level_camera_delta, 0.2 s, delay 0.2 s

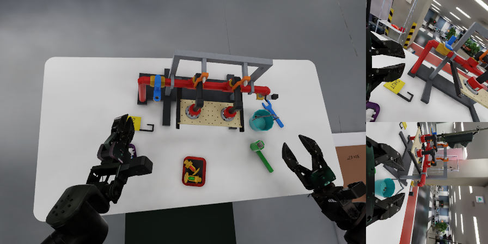R 475 667 134, -44 10 89, 90 -1 44, 60. L -66 726 198, 16 39 90, 53 74 -42, 15. Camera 850, 16 95 25, 99 -16 0

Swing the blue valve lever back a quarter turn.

R500500500500500500501 L503436527500478451501
